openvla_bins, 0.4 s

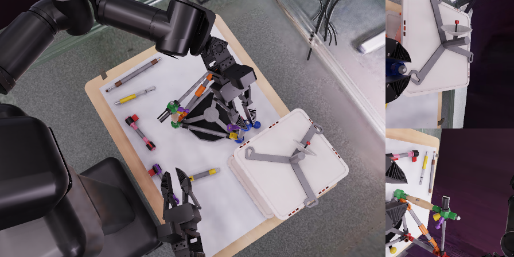R -53 127 885, -23 -85 47, 90 -37 -23, 27. L 148 -17 875, 44 77 47, -83 55 -13, 19. Camera 1102, 0 -25 -97

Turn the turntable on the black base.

128 128 128 128 128 128 77 111 139 125 128 133 149 47
